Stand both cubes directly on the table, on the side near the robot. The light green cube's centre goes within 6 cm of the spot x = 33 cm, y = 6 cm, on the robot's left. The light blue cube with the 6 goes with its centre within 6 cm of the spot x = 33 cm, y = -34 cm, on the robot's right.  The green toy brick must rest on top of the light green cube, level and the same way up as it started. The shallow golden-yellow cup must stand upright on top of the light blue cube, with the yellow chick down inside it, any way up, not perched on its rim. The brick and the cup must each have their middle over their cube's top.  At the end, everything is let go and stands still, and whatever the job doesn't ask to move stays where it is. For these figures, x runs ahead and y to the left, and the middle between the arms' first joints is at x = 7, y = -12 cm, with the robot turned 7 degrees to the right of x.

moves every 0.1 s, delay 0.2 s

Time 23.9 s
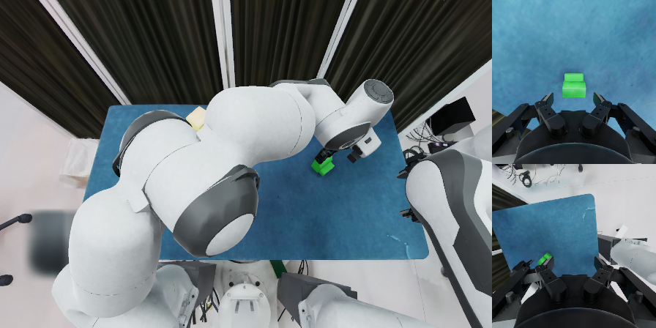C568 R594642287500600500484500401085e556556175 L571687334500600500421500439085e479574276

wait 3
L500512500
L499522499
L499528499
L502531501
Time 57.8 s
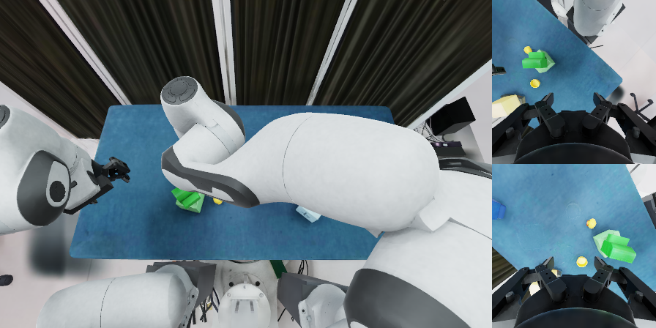C568 R469672325499600503438502421085e545555250 L412652294500600500421500439085e440563179

R461514511497502499500
R465522509497502498500
R469529508497501498500
R471532508497501498500
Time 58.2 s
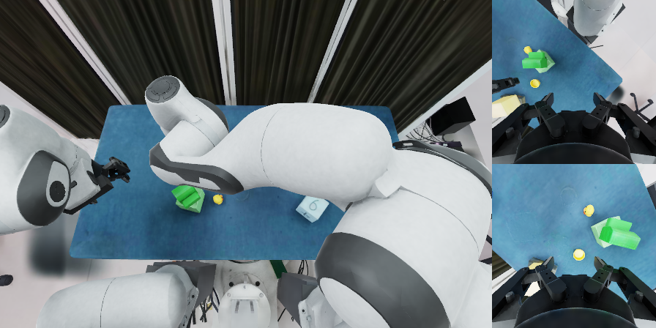C568 R458677329499600502438501421085e540562258 L412652293500600500421500439085e440563179

R475528506497501498500
R480526504
R485523503
R488519502
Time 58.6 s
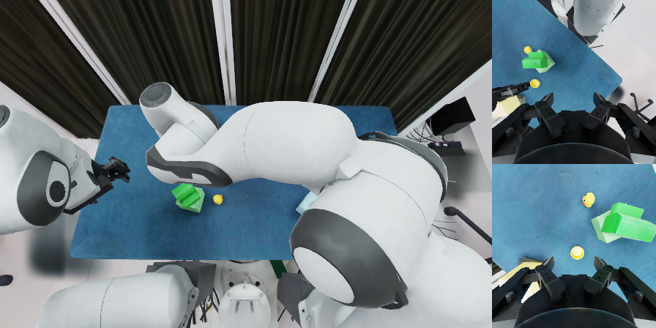C568 R452686331500600501439501421085e536568265 L412652293500600500421500439085e440563179

R489516501
R489513501
R489511501
R489510501
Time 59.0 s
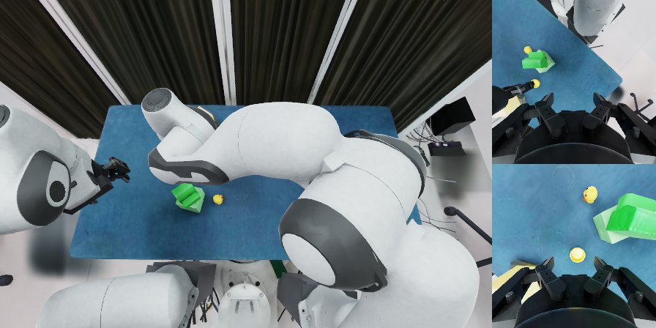C568 R452692332501600500438500421085e534572268 L412652293500600500421500439085e440563179

R489509501
R489510500
R488508500
R488505500
